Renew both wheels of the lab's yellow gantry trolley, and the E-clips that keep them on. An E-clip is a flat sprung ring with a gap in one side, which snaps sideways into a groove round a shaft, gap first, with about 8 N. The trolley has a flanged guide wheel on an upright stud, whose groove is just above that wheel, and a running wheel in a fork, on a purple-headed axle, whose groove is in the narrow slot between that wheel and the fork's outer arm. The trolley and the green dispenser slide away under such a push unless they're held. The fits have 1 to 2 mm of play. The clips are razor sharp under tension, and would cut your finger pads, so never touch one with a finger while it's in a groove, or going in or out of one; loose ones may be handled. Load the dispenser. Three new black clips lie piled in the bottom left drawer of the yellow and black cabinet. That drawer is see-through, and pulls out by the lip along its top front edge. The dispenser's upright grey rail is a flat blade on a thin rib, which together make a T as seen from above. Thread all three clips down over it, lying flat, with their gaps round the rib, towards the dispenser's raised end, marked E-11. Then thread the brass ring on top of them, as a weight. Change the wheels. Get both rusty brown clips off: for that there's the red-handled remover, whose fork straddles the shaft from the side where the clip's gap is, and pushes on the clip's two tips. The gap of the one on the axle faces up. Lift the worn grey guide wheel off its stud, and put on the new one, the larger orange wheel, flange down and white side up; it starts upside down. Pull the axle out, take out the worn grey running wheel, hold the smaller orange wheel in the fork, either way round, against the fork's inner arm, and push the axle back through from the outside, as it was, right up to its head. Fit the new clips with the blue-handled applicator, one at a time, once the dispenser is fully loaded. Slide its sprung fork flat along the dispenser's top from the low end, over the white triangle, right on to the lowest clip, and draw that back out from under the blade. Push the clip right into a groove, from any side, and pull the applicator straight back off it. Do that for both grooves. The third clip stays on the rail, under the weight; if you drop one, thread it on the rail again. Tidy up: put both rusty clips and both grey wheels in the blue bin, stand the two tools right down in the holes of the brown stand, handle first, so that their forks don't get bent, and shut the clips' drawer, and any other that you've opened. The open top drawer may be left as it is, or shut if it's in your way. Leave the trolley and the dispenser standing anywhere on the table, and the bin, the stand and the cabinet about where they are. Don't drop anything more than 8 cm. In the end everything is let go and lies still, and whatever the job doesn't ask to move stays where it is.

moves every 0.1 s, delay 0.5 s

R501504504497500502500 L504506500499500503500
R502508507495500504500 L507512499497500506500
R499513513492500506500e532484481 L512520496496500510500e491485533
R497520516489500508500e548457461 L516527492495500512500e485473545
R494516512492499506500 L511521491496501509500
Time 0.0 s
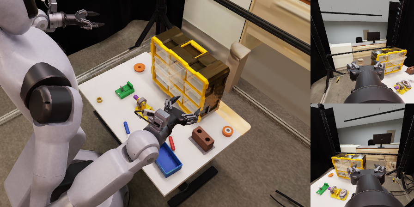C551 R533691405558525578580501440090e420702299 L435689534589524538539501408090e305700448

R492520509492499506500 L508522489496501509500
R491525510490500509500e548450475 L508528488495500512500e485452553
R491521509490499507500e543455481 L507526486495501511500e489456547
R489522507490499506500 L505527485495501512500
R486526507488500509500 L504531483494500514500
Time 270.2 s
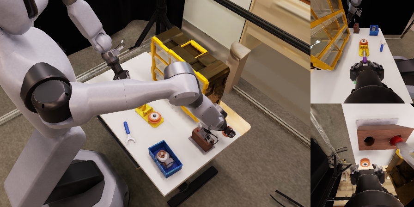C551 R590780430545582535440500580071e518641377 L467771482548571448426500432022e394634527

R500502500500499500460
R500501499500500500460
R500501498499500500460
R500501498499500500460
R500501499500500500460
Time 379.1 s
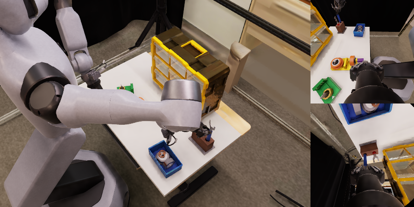C551 R561749408565571526463500593018e514620340 L446771445544577453427500431000e392639528

hold
hold
hold
hold
hold
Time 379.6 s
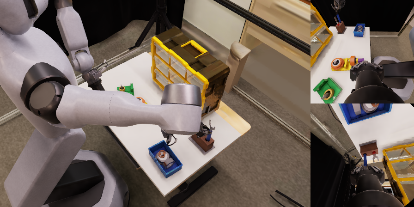C551 R561749408565571526463500593018e514621339 L447771445543577453427500432000e392638528

R500503500 L495495497
R500506500 L491491494
R500508500 L490479499499500500540
R500507501e501512494 L491469507499500500540
R500505499e500512490 L495475508500501500540
L495476511500501500531
L493473516500500500519e465474501
L494472518501500500509e461475500
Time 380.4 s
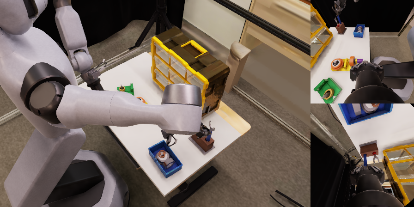C551 R560751408565571526463500593018e514622339 L445767444544577453427499431008e389635528

Re499507491 L496482510
Re498509490 L498487510
L495489512
L497489514
L497490511
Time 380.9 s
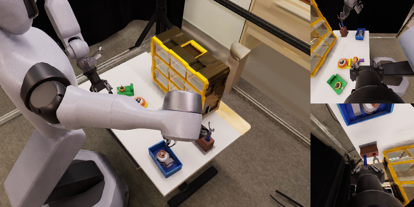C551 R560752408565571526463500593018e514626337 L442753452543577453427499432059e376624529

L497492508
Re499507492 L498495505
Re498508491 L498499504
L498502504
L497504506
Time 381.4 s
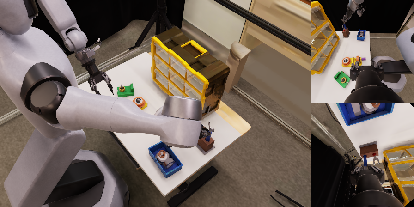C551 R560752408565571526463500593018e514627334 L441748458543577453427500432059e367618528

L497504506
L497504505
L497502502
Re499504496 L497501500
Re499504496 L497501499
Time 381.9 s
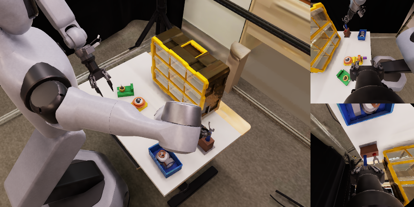C551 R560752408565571526463500593018e513629332 L441747461544577453427500432059e364616527

L498501499
L498500499
L498500498
L498500498
L498500498
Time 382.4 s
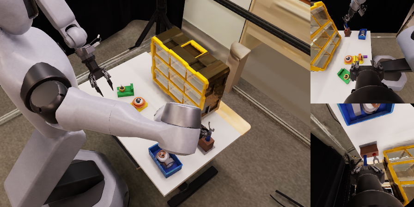C551 R560752408565571526463500593018e513630332 L441748462544577453427500432059e364616527

L498500498
L498500498
L498500499
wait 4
R500508500
R500516500
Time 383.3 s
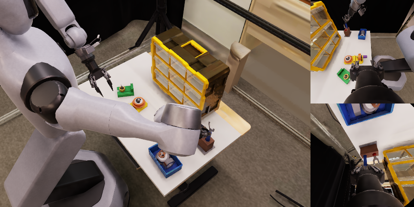C551 R560752408565571526463500593018e513630332 L440748462544577453427500432059e364616527

R500519500
R501516500
R500512500
R500508500e500511497
R500507500e499512495
R500507500
R500507501
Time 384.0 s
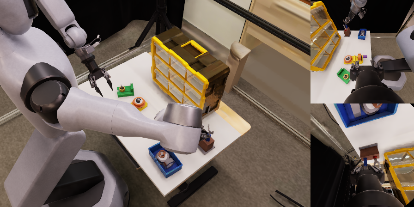C551 R560759408565571526463500593018e514634334 L440748462543577453427500432059e364616527

R500508500
R500508500
R500505500e499508497
Re499506495
hold
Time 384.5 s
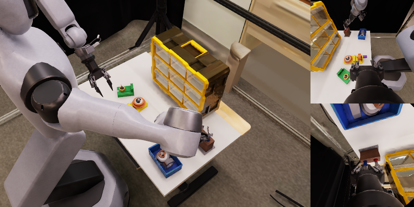C551 R560762408565571526463500593018e515638334 L440748462543577453427500432059e364616527

hold
hold
R500500500500501500518
R500500500500501500518
R500500501500500500516
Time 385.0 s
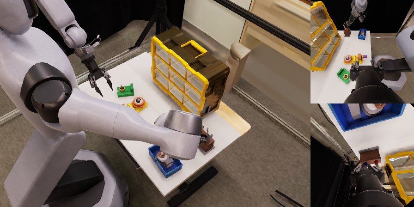C551 R560764408565571526463500593018e515640334 L440748462543577453427500432059e364616527

R500500501500500500505
hold
hold
hold
R494493498
R488487496
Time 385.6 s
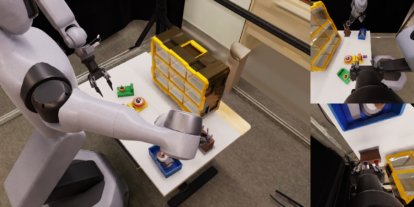C551 R561764408566571525464500593035e515640334 L440748462543577453427500432059e364616527

R483482495
R481481495
R481481495e490495477
R481481495e489497475
R483482496
R485483498
R491491499
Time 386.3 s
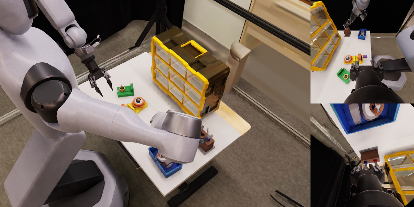C551 R555758405566571525465501593035e513637329 L440748462543577453427500432059e364616527

R496497500
hold
hold
hold
hold
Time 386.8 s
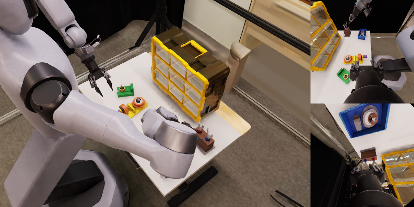C551 R548751403566571525464500593035e509635321 L440748462543577453427500432059e364616527

hold
hold
hold
hold
hold
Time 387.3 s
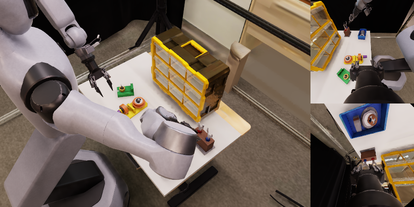C551 R548750403566571525464500593035e509635320 L440748462543577453427500432059e364616527

hold
hold
hold
hold
hold
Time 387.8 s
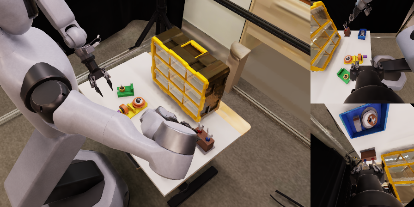C551 R548750403566571525464500593035e509635320 L440748462543577453427500432059e364616527

hold
hold
hold
hold
hold
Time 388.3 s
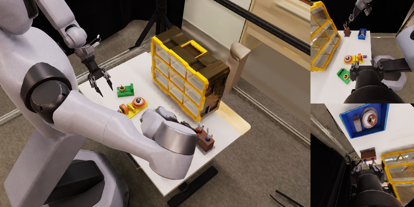C551 R548750403566571525464500593035e509635320 L440748462543577453427500432059e364616527

done
